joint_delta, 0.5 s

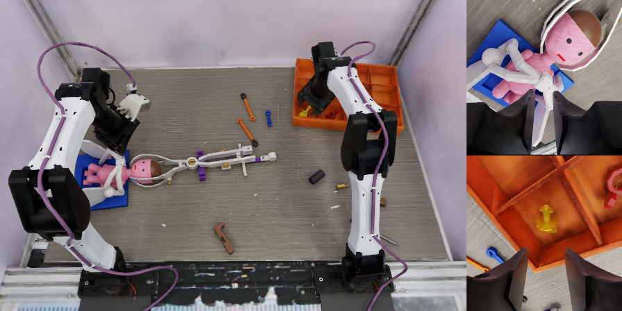R joints 6 134 119 -54 6 48, 517 -241 68, 36 -5 -93, -64 -74 -21, 41. L joints 1 97 86 -68 9 40, 326 307 152, 20 -16 -97, -63 -78 0, 20. Camera -162 -9 962, 49 1 -87, -1 -100 -2

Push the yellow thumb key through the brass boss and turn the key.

R498533519511506502501 L500500500500502500501
